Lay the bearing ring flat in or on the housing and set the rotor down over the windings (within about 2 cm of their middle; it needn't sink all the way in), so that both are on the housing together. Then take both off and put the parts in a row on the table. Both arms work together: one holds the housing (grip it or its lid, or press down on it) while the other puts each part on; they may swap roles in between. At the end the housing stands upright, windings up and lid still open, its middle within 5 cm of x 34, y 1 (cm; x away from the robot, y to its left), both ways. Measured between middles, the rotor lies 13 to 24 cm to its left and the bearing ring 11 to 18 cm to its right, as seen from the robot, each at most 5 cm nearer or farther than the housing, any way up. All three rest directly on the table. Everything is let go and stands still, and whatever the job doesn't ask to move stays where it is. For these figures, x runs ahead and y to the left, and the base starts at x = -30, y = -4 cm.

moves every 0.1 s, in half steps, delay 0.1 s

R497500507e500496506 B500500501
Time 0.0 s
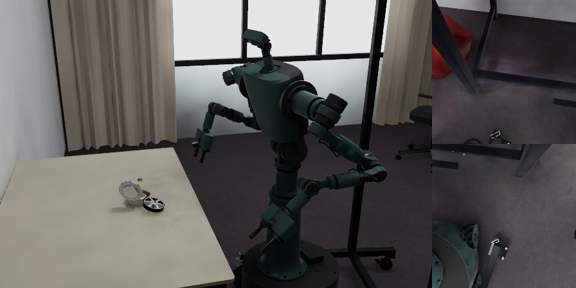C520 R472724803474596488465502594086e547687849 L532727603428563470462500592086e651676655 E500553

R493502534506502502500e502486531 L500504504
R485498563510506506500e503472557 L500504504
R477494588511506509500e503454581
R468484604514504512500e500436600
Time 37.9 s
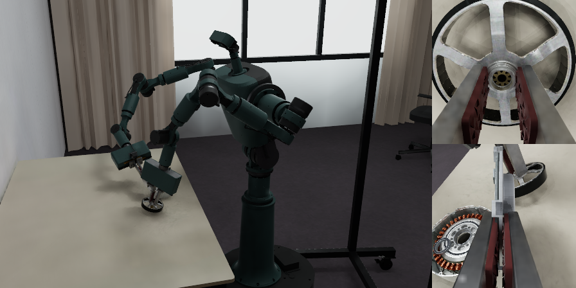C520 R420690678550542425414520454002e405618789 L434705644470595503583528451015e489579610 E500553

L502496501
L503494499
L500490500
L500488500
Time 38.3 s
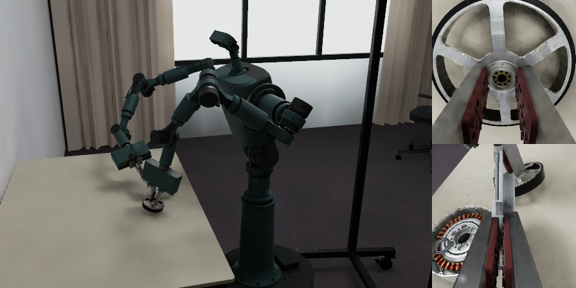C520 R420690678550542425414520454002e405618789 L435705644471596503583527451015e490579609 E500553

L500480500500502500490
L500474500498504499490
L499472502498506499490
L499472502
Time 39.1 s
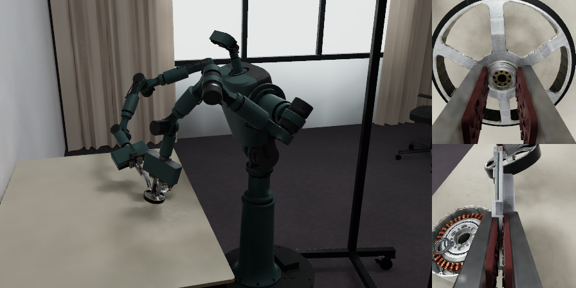C520 R420690678550542425414520454002e405618789 L437696645474596503579523444015e493575605 E500553

L513488521498514495490
L515494521498516495490
L514496523498516495490
L514498523498516495490
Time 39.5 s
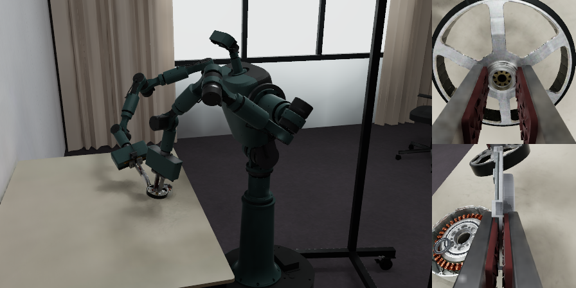C520 R420690678550542425414520454002e405618789 L439693649478597504573520435015e493575605 E500553

L516498524497516497490
L516498524497514497490
L514496523498516495490
L514496523498516495490
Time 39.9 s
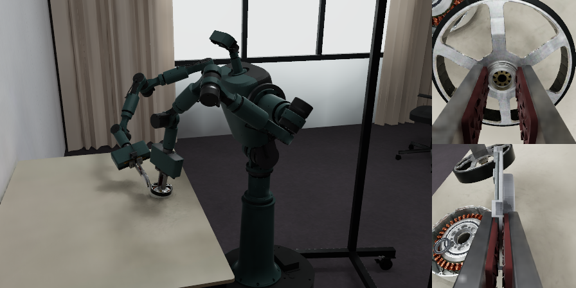C520 R420690678550542425414520454002e405618789 L442693654481598504565516426015e492576607 E500553

L516498524498516495490
L516498524498516495490
L513498525498516495490
L512498524498516495490
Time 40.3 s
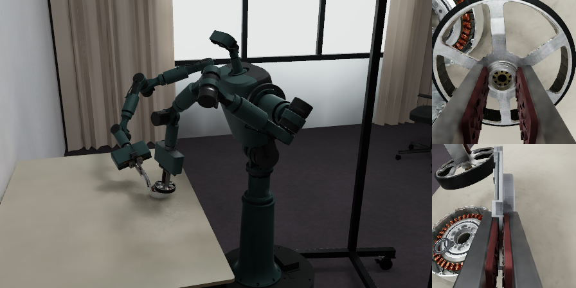C520 R420690678550542425414520454002e405618789 L445692659485599504556512418015e491577608 E500553

L509498525498516495490
L506498528496518494490
L501500529496518494490
L499500528498516495490
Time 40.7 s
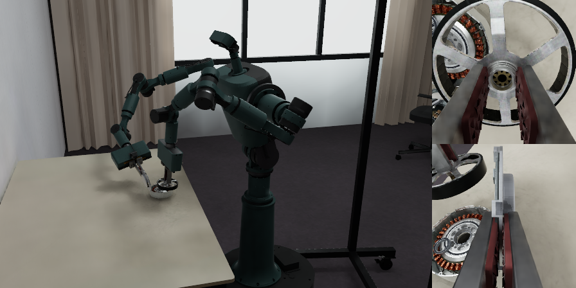C520 R420690678550542425414520454002e405618789 L447692664490599503546508411015e490579611 E500553

L500500515500510496490
L497500514500510496490
L493500517497510497490
L495500517499510497490
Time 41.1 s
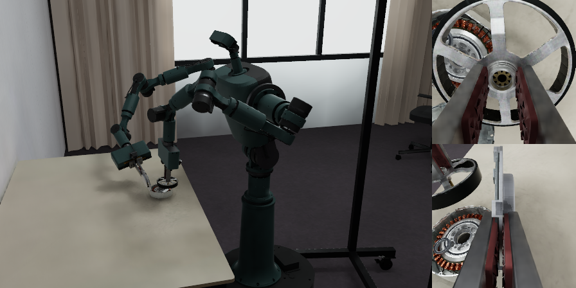C520 R420690678550542425414520454002e405618789 L446692668493600502538505407015e488582614 E500553

L496500516499510497490
L494500515499508497490
L494500515500508496490
L495500511499506497490
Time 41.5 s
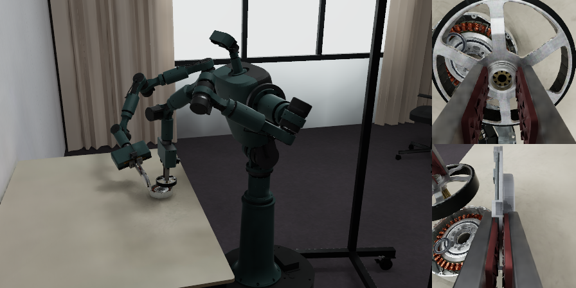C520 R420690678550542425414520454002e405618789 L445692671495600502531503405015e487584617 E500553

L497500512499506497490
L495500511499506497490
L496500509499506497490
L499500508
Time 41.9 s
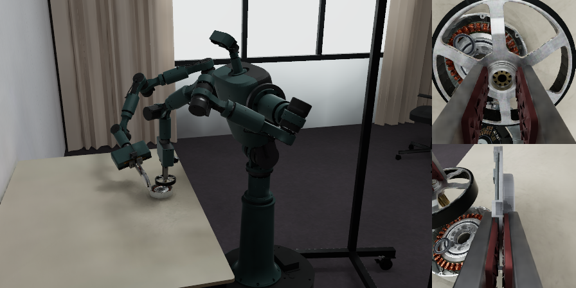C520 R420690678550542425414520454002e405618789 L444692673497600501527502404015e486586620 E500553

L497500507501504498490
L497500507501506498490
L498500506
L500500506
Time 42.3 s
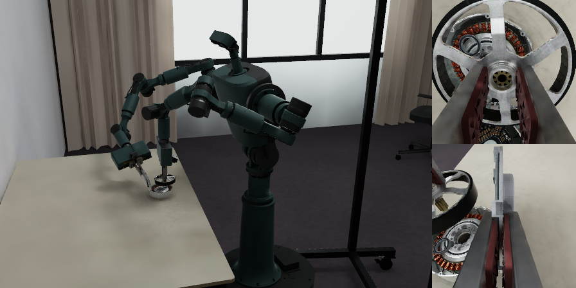C520 R420690678550542425414520454002e405618789 L443692674498600501524501403015e485588621 E500553

L498500506498502499490
L498500506499504497490
L500500506
L500500504500502500490
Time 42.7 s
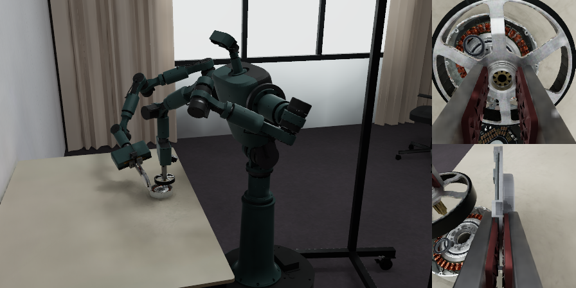C520 R420690678550542425414520454002e405618789 L442692675499600500522500402015e485589623 E500553

L498500504500504500490
L498498504
L498498506501502498490
L498500506
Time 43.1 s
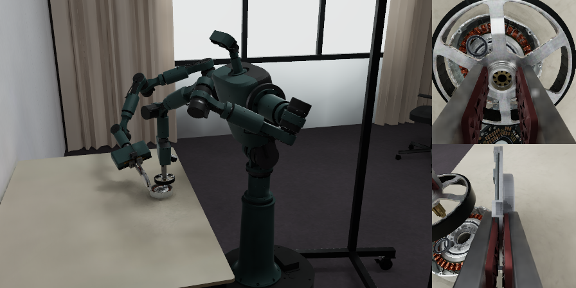C520 R420690678550542425414520454002e405618789 L442692676499600500520500402015e485589623 E500553

L498500506501504498490
L498500506
L498500504
hold
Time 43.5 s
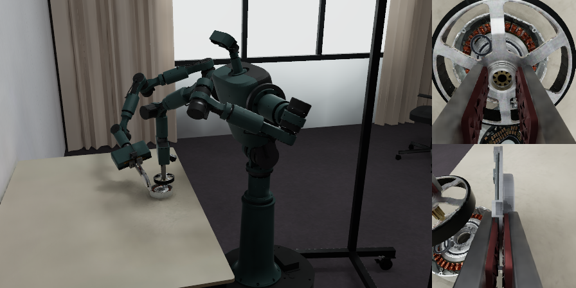C520 R420690678550542425414520454002e405618789 L442692677500600500518500402015e484590624 E500553

hold
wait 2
L495508502497502501490
L488518502498500504490
L488524502
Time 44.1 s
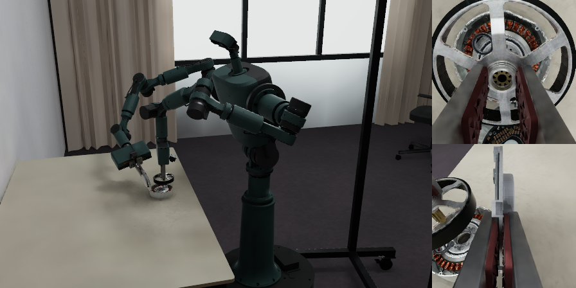C520 R420690678550542425414520454002e405618789 L441693678499600500517500401015e484591625 E500553

L489524500
L494514500
L497514501499500502490
L497518501
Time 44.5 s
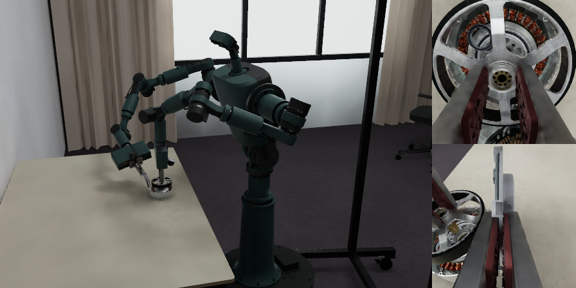C520 R420690678550542425414520454002e405618789 L439697677498600500518500402015e483594626 E500553

L497516501
L500516500
L500516500
L500516500
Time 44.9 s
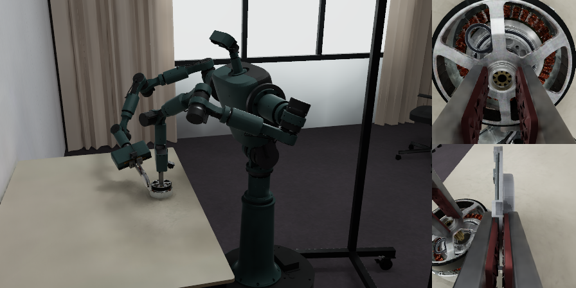C520 R420690678550542425414520454002e405618789 L439700678497600499517500402015e483596627 E500553

L500512500
L500508500
L500510500
L502510501
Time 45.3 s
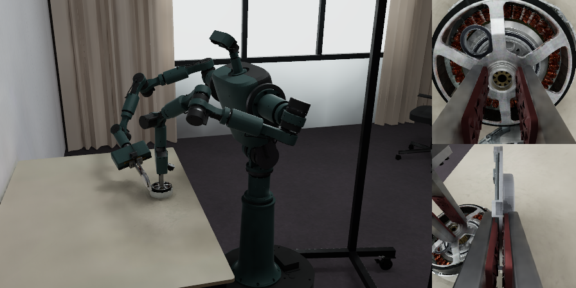C520 R420690678550542425414520454002e405618789 L439702678497600499517500402015e482597627 E500553

L502508501
L500506500
L500506500
L500504500500500500514
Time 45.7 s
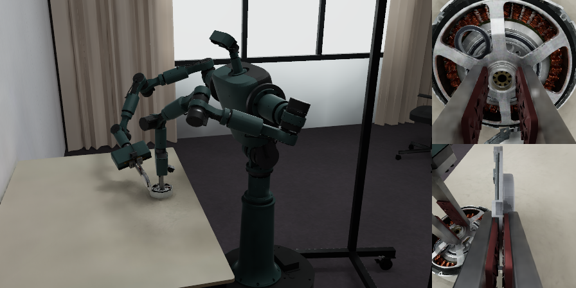C520 R420690678550542425414520454002e405618789 L439704677497600499517500402015e482598627 E500553

L500502500500500500513
L500500500500500500507
hold
hold
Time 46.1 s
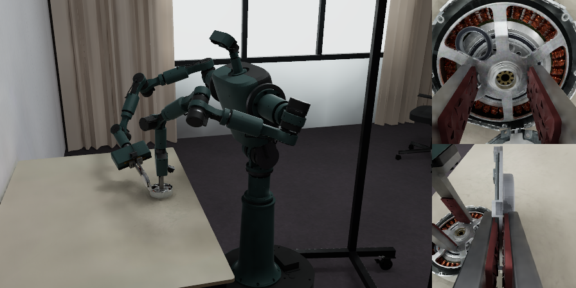C520 R420690678550542425414520454002e405618789 L439704677497600499517500401027e482598628 E500553

hold
L500496500
L500492500
L500490500
L500488500
L500486500
L500486500
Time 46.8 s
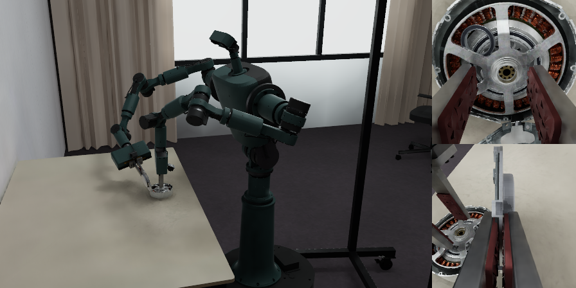C520 R420690678550542425414520454002e405618789 L438702678497600499517500401027e482597628 E500553

L500490500
hold
hold
hold
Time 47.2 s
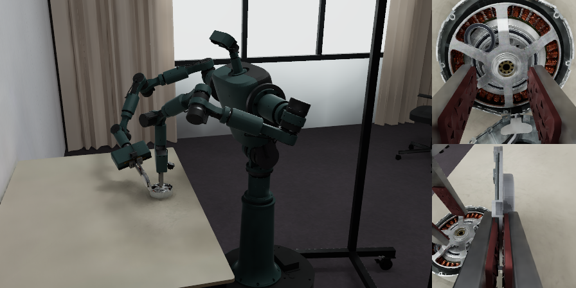C520 R420690678550542425414520454002e405618789 L438700678497600499517500401027e483596627 E500553

hold
L500508500505500498500
L499516497509500495500
L500518496511500494500
L502518496510500496500
L501516498505500498500
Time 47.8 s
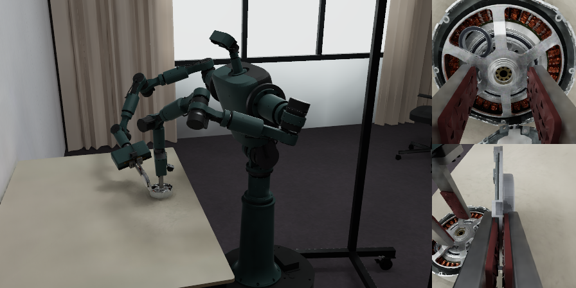C520 R420690678550542425414520454002e405618789 L439703677500600505517505402027e482599623 E500553

L500512500
L502508501
L502506501
L500506500
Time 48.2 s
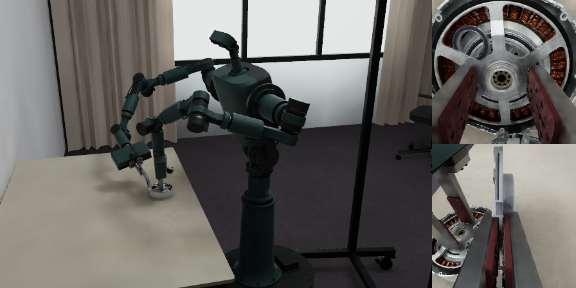C520 R420690678550542425414520454002e405618789 L438705677501600507518507402027e482601622 E500553

L500506500
L500504500501500498473
L499502502503500499473
L502502501500500500483
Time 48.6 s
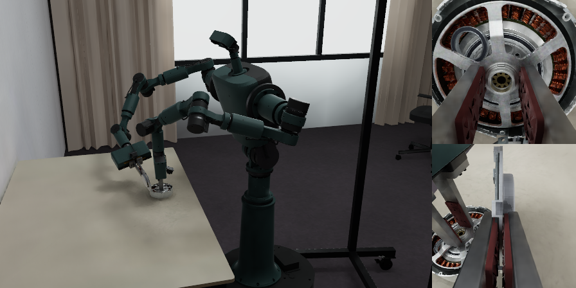C520 R420690678550542425414520454002e405618789 L438705677501600507518507402017e482602622 E500553

L500502500499500502485
L500502500500500500485
L497500501500500500485
L500500500
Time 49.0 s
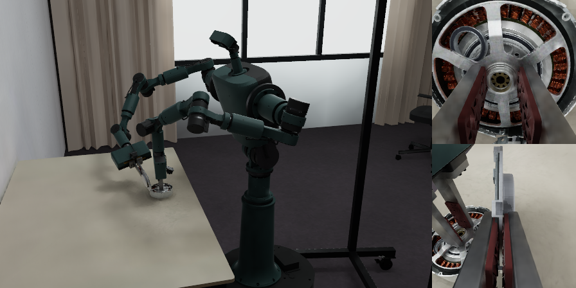C520 R420690678550542425414520454002e405618789 L438705677501600507518507402017e482601622 E500553

L500498500
L499496502
L500494500
L500490500
L500486500
L500480500500500500486
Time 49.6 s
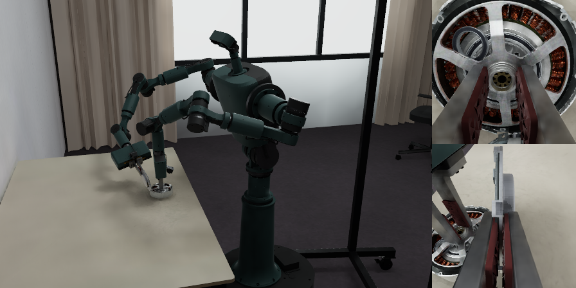C520 R420690678550542425414520454002e405618789 L438704677501600507517507402015e482600622 E500553

L502476501500500500487
R500502500500500500520 L501474503500500500487
R500502500500500500520 L504472502
R494496508501496503510 L504474500
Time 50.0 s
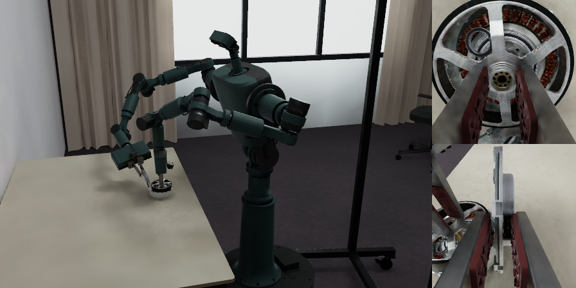C520 R420690678550542425414520454016e405617789 L439699677501600507517507402015e483597621 E500553

R489492517500492506500 L506474496
R485490520499490508500 L509478489501500503490
R487490521501490507500 L511482483
R491492522502484512500 L512490481502500505490
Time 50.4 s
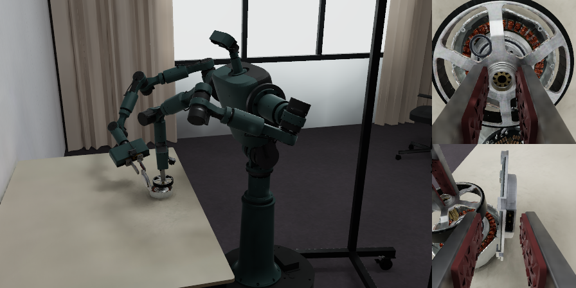C520 R418688681553544428416517449021e405615789 L441694676500600507517507402015e484593618 E500553

R497494523499478517500 L513496479
R504498521499474519500 L512498477502500505490
R509500521500472522500 L514498477
R509502519500472522500 L512500477500500504490
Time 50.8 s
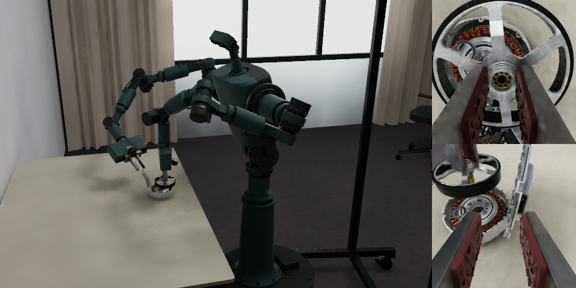C520 R418687686558551437424507435021e406611787 L444693672497600509516509402015e486589612 E500553

R512502518500472522500 L512500477502498505490
R515504517500472522506 L512500477
R515504515500472522506 L511502474502500505490
R517506511500472522500 L512502475
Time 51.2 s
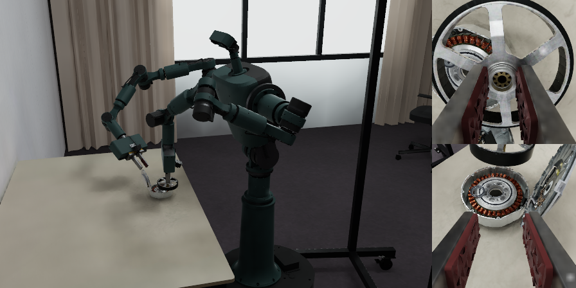C520 R421688690561561449439495421025e407606783 L447693667494599510517511402015e488586607 E500553

R516506509500472522500 L511502474500500504490
R516504509500472522500 L508502475502500505490
R517504507500472522500 L508504475
R516506502500472522500 L508504475500498504490
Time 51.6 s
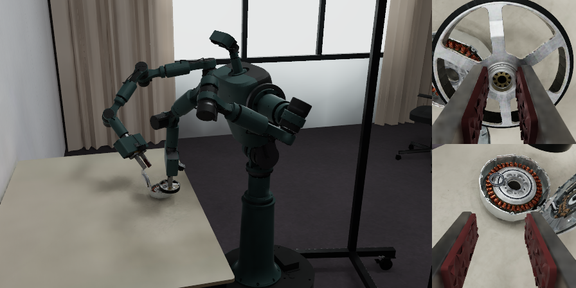C520 R423689692560571462458487410026e409602777 L449694662491599511516513402015e490584601 E500553

R515506500499472519500 L506504474502498505490
R516504498501470520500 L506504474502500505490
R517506496500472522500 L506506474
R516506492498472521500 L506504474500500504490
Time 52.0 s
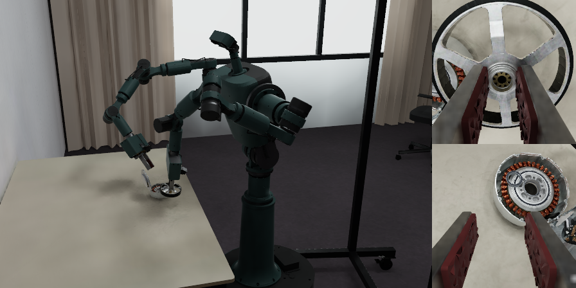C520 R427690692555579474481482404026e413598771 L451695656488599512516514402015e492582596 E500553

R517504490500472522500 L506504474502500505490
R518504488500472522500 L504504474
R515506489500472522500 L506506474502500505490
R515506489500472522500 L506506474
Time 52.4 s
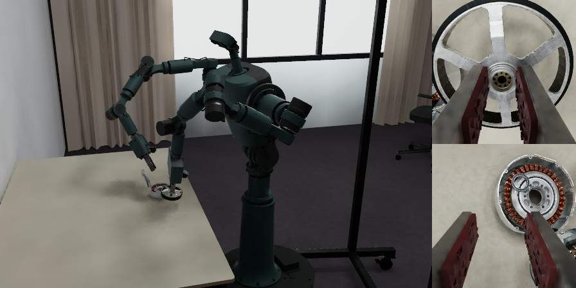C520 R430691691546588484504480402026e417593764 L452696651485598513516516402015e495582591 E500553

R516504487500470522500 L507504473502500505490
R518504488500470522500 L506504474
R516506487500472522500 L506504474501498503490
R509504493499484513500 L504504484
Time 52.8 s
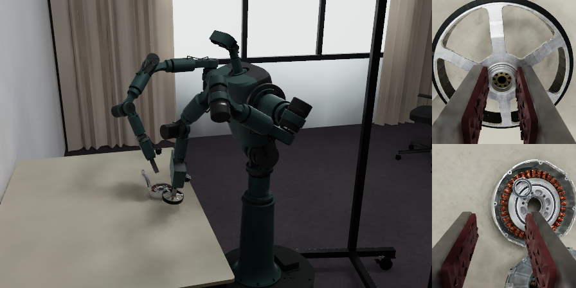C520 R434692688533594493528483406026e423589757 L454697646482597514515517403015e498581587 E500553

R509502493500486511500 L503504488501500503490
R509504493499482513500 L502504484
R509504493499482513500 L505502483501500503490
R509502493499484513500 L503502486
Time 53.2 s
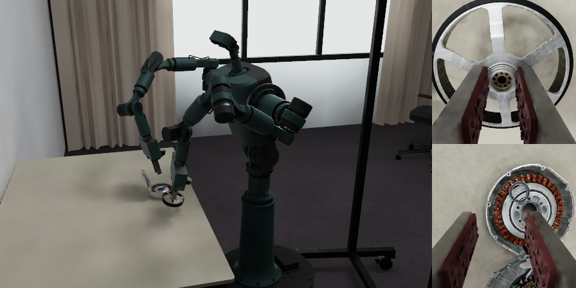C520 R436692686525597496541486410026e428586752 L455698642480597515515518403015e499581584 E500553

R509502493499484513500 L503502486501500503490
R509502493500484511500 L503502486
R507502494501486509500 L503502488501500503490
R507504494501488509500 L502504490
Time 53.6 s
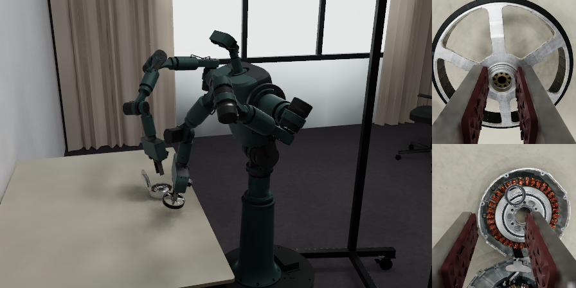C520 R437693685517598498552489415026e432584749 L456698639478596516515519403015e501580582 E500553

R506504496501490509500e505500493 L502502490
R506502496499490508500e502502494 L502502490501500503490
R506502496500490506500 L501502492
R505502498500492506500 L503502493
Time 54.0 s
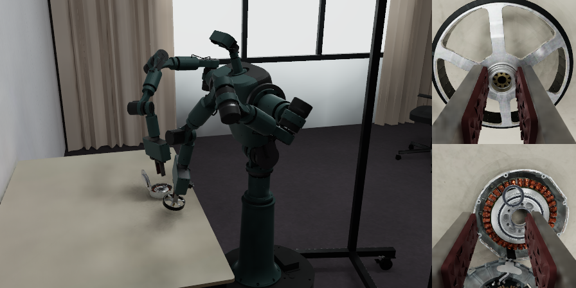C520 R439693684511599499559493420026e433583748 L456699637477596516515520403015e502580580 E500553

R506502496500492504500 L502502494
R502500496500494504500 L500500496
R503502497500496504500 L500500496
R503502499500494504500 L502502494501500503490
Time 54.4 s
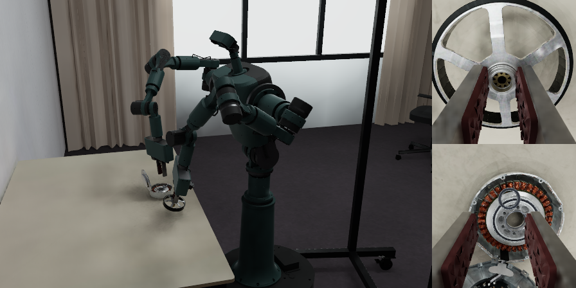C520 R440693684508600500563495423026e435583746 L456699636477596516515520403015e503580579 E500553

R503502497501494503500 L502502494
R503500497499496502500 L500500496
R503500497498496504500 L500502496
R501502498500494504500 L502502496
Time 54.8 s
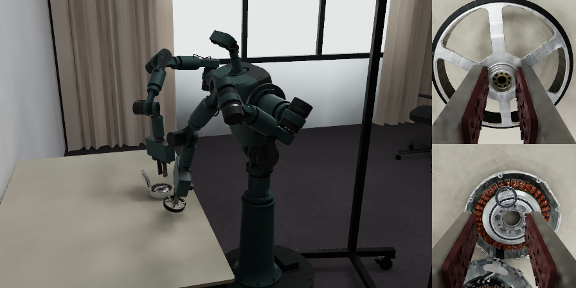C520 R440693683505600500566496425026e437582745 L457699635476596517515521403015e504580578 E500553

R503502499500494504500 L502500496
R503502497500496504500 L502500496
R503502497500496504500e496506498 L502502494
R503502499499494502500e496506500 L502502494499500502490
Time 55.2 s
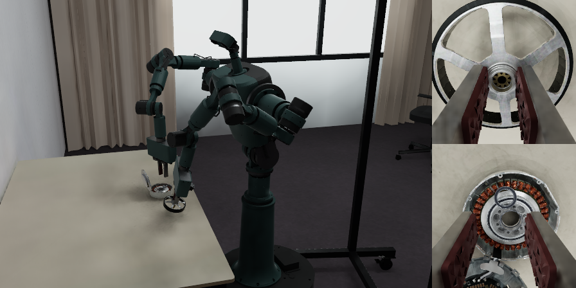C520 R441694682501600500569499428026e439581744 L457699634476596517515521403015e504580578 E500553

R503502497499494502500 L500502496
hold
hold
hold
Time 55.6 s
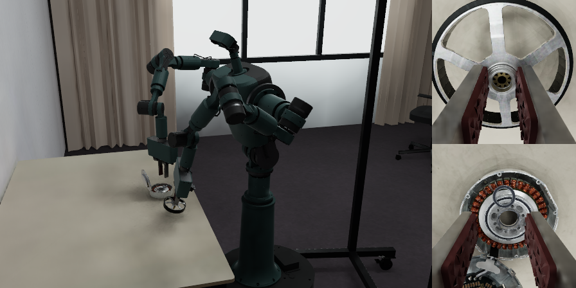C520 R441694682500600500571500430026e439582744 L457699634475595516514521403015e504580578 E500553

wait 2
R502510501500494500500 L494506504
R502518501499488502500 L488514508
R502522501499486502500 L487516510497498501490
R504524502500486500500 L487516510
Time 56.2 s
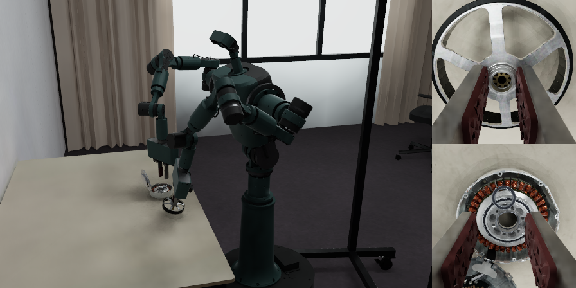C520 R441696682499600499575500433026e438583743 L456701634475595516515520403015e503581579 E500553

R504524502500488500500 L493514506
R504524502500488500500 L499512502
R504522502500488500500e485528500 L499510502
R502524501500490500500e482530501 L500508500
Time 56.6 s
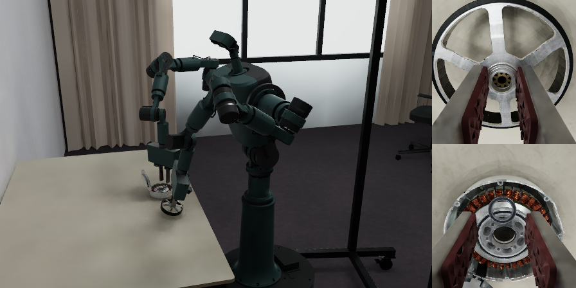C520 R442701683499600499581501441026e438586743 L454703636474595515515519403015e500581582 E500553

R502524501 L502506501
R502524501 L500506500
R500516500
R500510500
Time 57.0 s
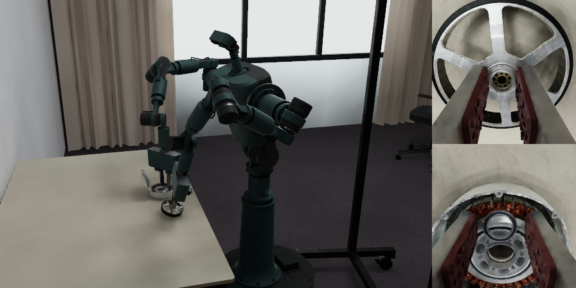C520 R442706683499600499583500444026e435591742 L454705636474595515515519403015e499582583 E500553

R500506500
R500506500e488516504
R500506500e488518504
R499506502
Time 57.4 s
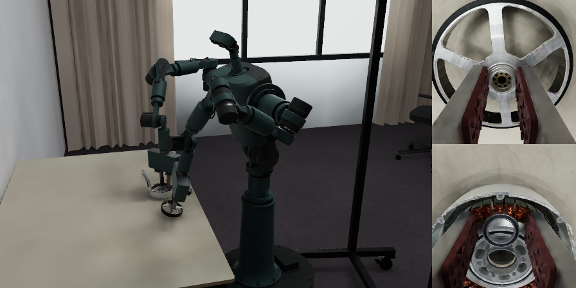C520 R442707683499600499583501444026e435592742 L454705636474595515515519403015e499582583 E500553

R500504500500498500483 L500500500500500500517
R500502500500498500483 L500500500500500500517
R499500502502500501491 L500500500500500500510
R500498500502500501491
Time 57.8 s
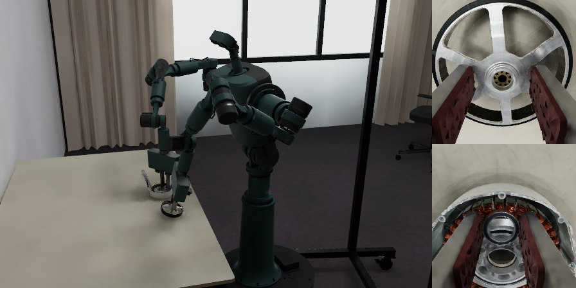C520 R442707682499600499583500444020e434593743 L454705636474595515515519403030e499582583 E500553

R499500502500500500491
hold
R500498500 L503498499
R500494500 L503494499
